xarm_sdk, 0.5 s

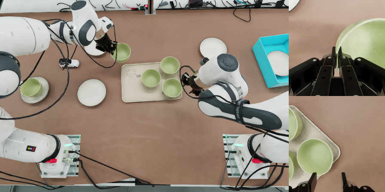R 287 -184 193, 14 14 -98, -70 -69 -20, 46. L 537 237 150, -3 -20 -98, -2 -98 20, 6. Camera -39 22 1038, 32 2 -95, 0 -100 -2
right.set_servo_cartesian([286.7, -184.3, 192.9, -168.7, 0.2, -45.5])
right.set_gripper_position(440)
left.set_servo_cartesian([537.2, 237.3, 149.6, 168.6, 1.2, -1.4])
left.set_gripper_position(61)

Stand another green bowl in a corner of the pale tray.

right.set_servo_cartesian([286.7, -184.3, 193.0, -168.7, 0.2, -45.5])
right.set_gripper_position(435)
left.set_servo_cartesian([483.1, 199.2, 124.2, 169.1, 0.2, -0.7])
left.set_gripper_position(0)
